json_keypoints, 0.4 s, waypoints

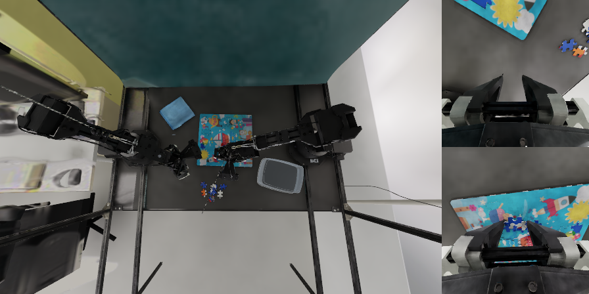R -55 -40 44, 0 0 -100, 11 99 0, 41. L -95 195 87, -1 -2 -100, -89 -45 2, 35. Camera -156 -10 807, 20 2 -98, 0 -100 -2
{"right": {"points": [-55.0, -39.6, 163.8, -58.7, -69.9, 43.9, -52.1, -9.5, 43.8]}, "left": {"points": [-93.1, 197.4, 206.7, -119.3, 183.0, 87.2, -70.2, 207.8, 86.1]}}

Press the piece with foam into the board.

{"right": {"points": [-0.9, -38.7, 146.6, -2.1, -64.3, 26.7, -0.2, -14.5, 26.4]}, "left": {"points": [-136.1, 157.1, 201.8, -163.1, 151.6, 81.8, -109.7, 166.5, 81.8]}}
